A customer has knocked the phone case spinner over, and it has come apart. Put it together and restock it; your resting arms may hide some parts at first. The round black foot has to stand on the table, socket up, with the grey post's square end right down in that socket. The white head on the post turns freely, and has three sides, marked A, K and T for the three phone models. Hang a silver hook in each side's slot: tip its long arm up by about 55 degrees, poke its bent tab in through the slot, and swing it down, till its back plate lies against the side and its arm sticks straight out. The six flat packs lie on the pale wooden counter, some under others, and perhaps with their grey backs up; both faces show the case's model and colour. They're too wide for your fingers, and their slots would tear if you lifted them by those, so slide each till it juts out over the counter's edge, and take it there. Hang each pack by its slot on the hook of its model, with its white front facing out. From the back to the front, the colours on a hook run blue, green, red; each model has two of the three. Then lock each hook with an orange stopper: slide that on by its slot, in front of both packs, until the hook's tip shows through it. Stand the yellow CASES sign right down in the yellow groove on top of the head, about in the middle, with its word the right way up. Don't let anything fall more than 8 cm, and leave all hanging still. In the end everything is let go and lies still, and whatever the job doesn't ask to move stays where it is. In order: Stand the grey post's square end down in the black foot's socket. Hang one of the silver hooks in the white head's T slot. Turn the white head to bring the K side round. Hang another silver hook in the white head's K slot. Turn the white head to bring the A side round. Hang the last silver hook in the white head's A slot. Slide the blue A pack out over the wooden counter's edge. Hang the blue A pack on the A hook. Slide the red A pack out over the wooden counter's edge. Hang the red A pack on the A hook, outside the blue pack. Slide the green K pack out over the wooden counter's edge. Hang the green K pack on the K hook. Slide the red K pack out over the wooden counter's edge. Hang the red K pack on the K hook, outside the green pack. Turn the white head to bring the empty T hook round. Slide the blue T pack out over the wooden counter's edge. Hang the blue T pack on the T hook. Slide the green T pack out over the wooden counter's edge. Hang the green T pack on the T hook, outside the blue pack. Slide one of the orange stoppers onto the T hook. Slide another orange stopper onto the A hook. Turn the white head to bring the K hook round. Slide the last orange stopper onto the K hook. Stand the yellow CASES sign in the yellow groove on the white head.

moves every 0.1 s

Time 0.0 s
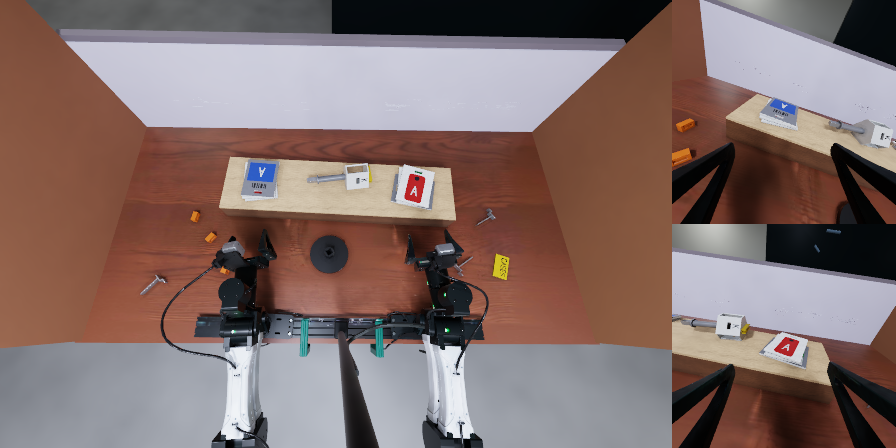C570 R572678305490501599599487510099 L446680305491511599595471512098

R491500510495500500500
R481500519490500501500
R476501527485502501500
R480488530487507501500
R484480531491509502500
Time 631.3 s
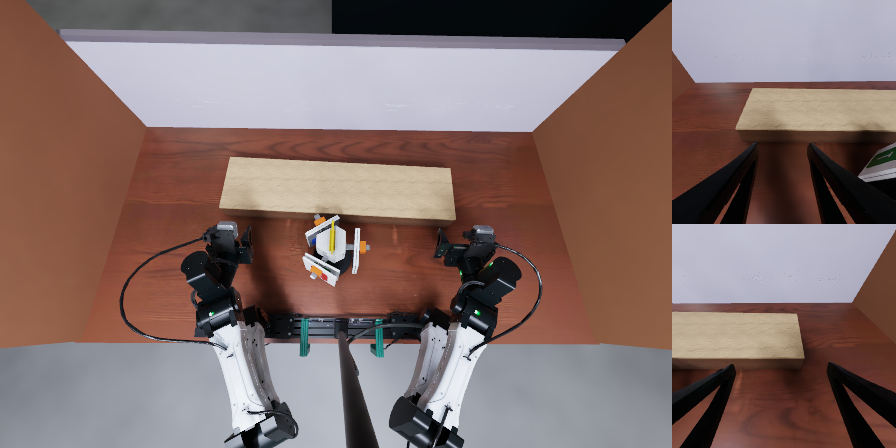C570 R592673305505537593600498496098 L442674308504537593600500495049

R501506499
R501506499
R501506499
R501506499
R501506499
R500505500
R500503500
R500503500
R500503500
R500503500
R500502500
R500502500
R500502500
R500502500
R500502500
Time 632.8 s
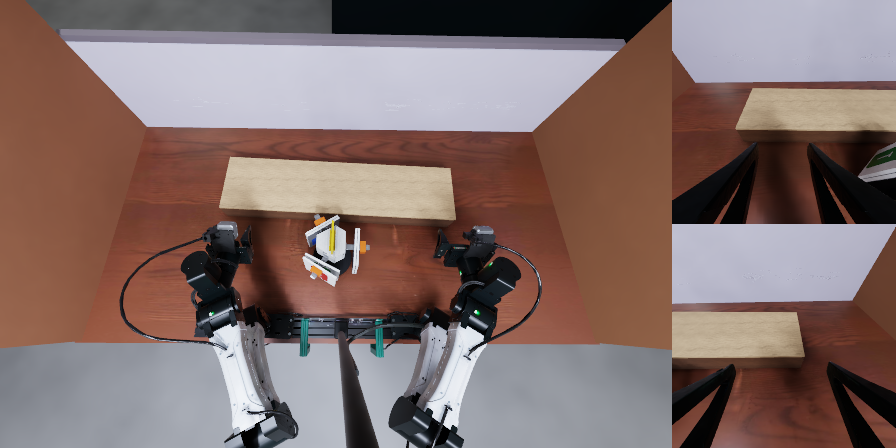C570 R592674305505537593600500495098 L442674308504537593600500495049

R500502500
hold
hold
hold
hold
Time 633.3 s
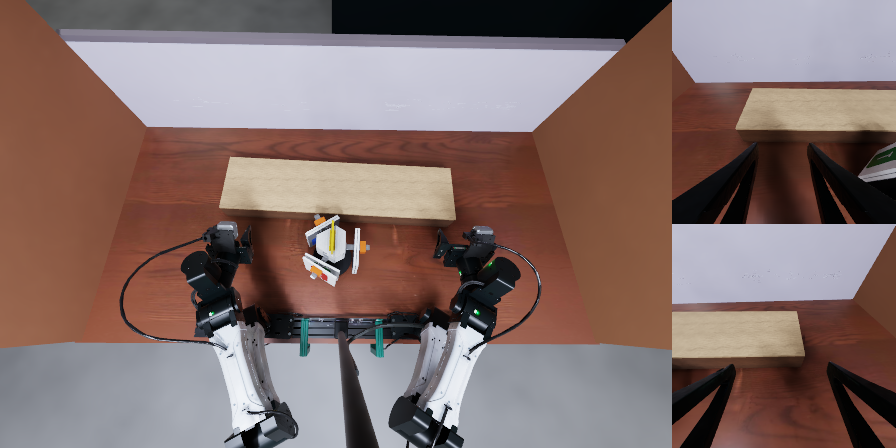C570 R592675305505538593600500495098 L442674308504537593600500495049

hold
hold
hold
hold
hold
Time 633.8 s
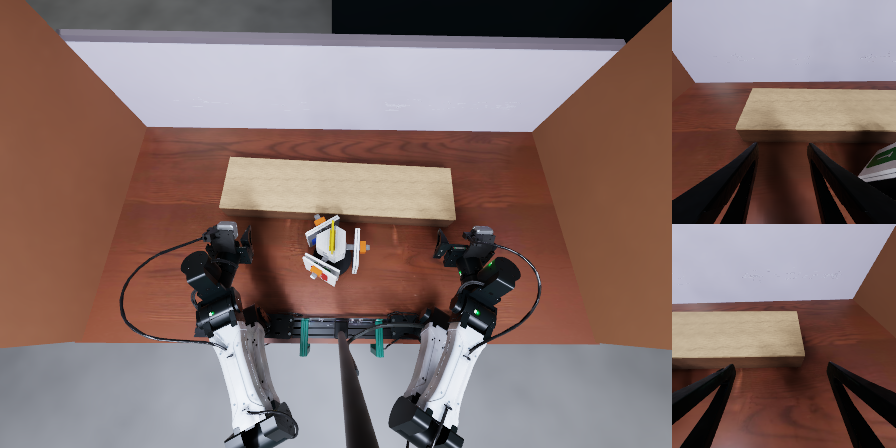C570 R592675305505538593600500495098 L442674308504537593600500495049

hold
hold
hold
hold
hold
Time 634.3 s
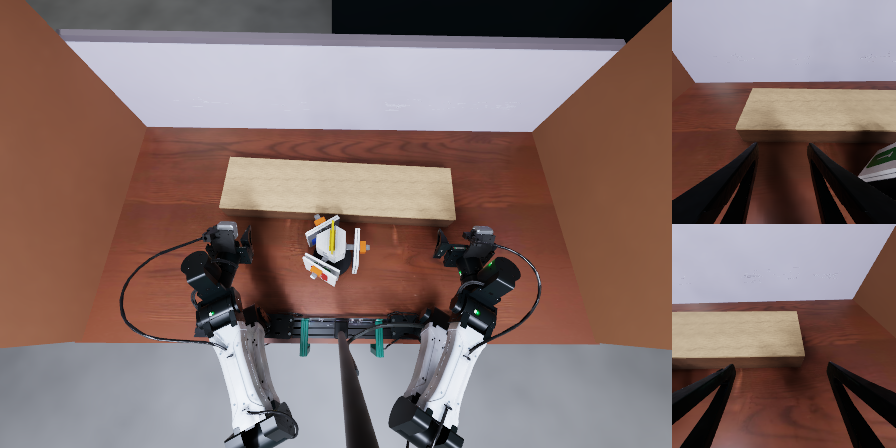C570 R592675305505538593600500495098 L442674308504537593600500495049

done
